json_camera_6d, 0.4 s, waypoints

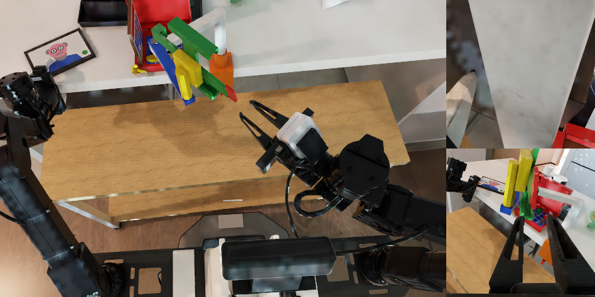R 43 -56 494, -73 -64 26, 67 -74 5, 23. L -468 -193 873, -10 -66 75, -4 -75 -66, 101. Camera 705, 0 -38 -93
{"right": {"position": [0.043, -0.056, 0.494], "rotation": [-0.161, -0.209, -0.964, 0.670, -0.741, 0.049], "gripper": 0.023}, "left": {"position": [-0.468, -0.193, 0.873], "rotation": [-0.994, 0.099, -0.052, -0.040, -0.747, -0.664], "gripper": 0.101}}

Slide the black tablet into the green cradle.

{"right": {"position": [0.043, -0.056, 0.494], "rotation": [-0.161, -0.209, -0.965, 0.670, -0.741, 0.049], "gripper": 0.024}, "left": {"position": [-0.472, -0.162, 0.866], "rotation": [-0.994, 0.103, -0.046, -0.049, -0.765, -0.643], "gripper": 0.101}}
